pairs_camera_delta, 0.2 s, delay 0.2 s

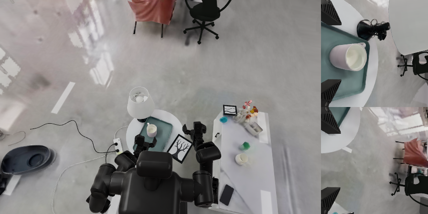R 236 125 1332, -5 -42 91, 100 -6 2, 108. L -100 222 1399, 17 -40 90, 98 19 -9, 108. Camera 1442, 1 -50 -86

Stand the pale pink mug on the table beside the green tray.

L: position x=+12 y=+2 z=+6
